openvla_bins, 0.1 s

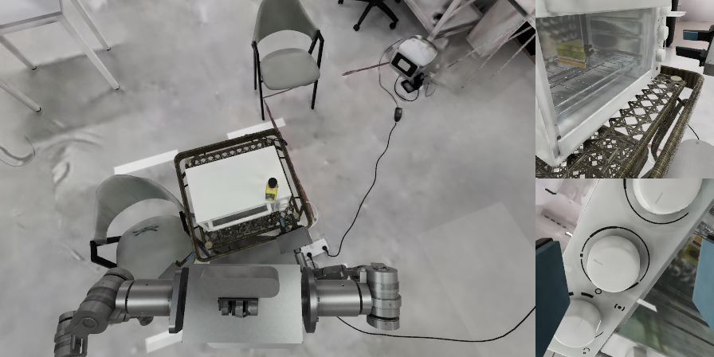R 91 194 1266, -31 -90 32, -81 42 40, 54. L -298 360 1127, 65 -69 33, 76 62 -20, 82. Camera 1412, 2 -34 -94

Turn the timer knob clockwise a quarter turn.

128 128 128 141 166 114 169 128 128 128 128 128 128 255
